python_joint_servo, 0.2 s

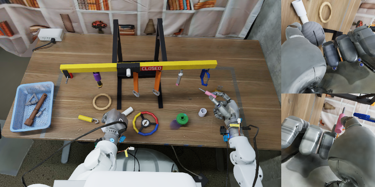R joints -95 -31 15 -116 38 4 -1, 467 -319 192, 60 80 0, -70 52 49, 11, tips -50 -151 232, -51 -170 232, -27 -142 137, -6 -144 132, 16 -145 128. L joints 85 37 30 -156 121 -2 -60, 332 128 150, 30 47 -83, 95 -24 20, 56, tips -54 137 229, -55 207 229, -21 153 128, -1 156 123, 20 157 118. Camera 0 -1 1015, 50 1 -87, 2 -100 0
right.servo_j([-1.663, -0.548, 0.264, -2.017, 0.672, 0.076, -0.023])
right.gripper.move(0.011)
right.move_thumb(-0.050, -0.151, 0.232)
right.move_index(-0.051, -0.170, 0.232)
right.move_middle(-0.027, -0.142, 0.137)
right.move_ring(-0.006, -0.144, 0.132)
right.move_little(0.016, -0.145, 0.128)
left.servo_j([1.485, 0.641, 0.528, -2.720, 2.108, -0.034, -1.054])
left.gripper.move(0.056)
left.move_thumb(-0.054, 0.137, 0.229)
left.move_index(-0.055, 0.207, 0.229)
left.move_middle(-0.021, 0.153, 0.128)
left.move_ring(-0.001, 0.156, 0.123)
left.move_little(0.020, 0.157, 0.118)

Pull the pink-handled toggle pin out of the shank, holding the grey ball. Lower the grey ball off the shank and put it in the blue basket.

right.gripper.move(0.000)
left.servo_j([1.559, 0.684, 0.352, -2.757, 1.958, 0.015, -1.069])
left.gripper.move(0.037)
left.move_thumb(-0.055, 0.136, 0.229)
left.move_index(-0.055, 0.206, 0.229)
left.move_middle(-0.021, 0.153, 0.127)
